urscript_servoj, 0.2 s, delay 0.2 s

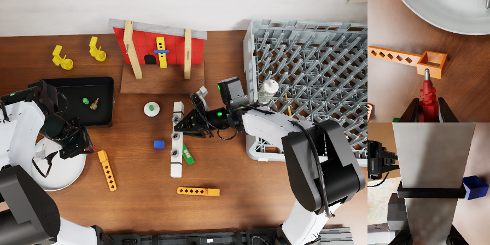R joints 19 113 61 -7 -69 37, 317 30 105, -14 94 -30, -2 -30 -95, 24. L joints 18 101 73 -73 13 -92, 270 293 97, -11 -27 -96, 93 32 -20, 17. Camera 70 27 792, 36 -1 -93, -4 -100 0
servoj([0.3377, 1.9705, 1.0655, -0.1138, -1.2092, 0.6408]) # right
rq_move(190) # right
servoj([0.3076, 1.7600, 1.2782, -1.2735, 0.2202, -1.6133]) # left
rq_move(208) # left

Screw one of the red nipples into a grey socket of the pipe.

servoj([0.3377, 1.9705, 1.0655, -0.1141, -1.2092, 0.6376]) # right
rq_move(224) # right
servoj([0.2562, 1.7552, 1.3376, -1.3131, 0.4957, -1.5602]) # left
rq_move(246) # left
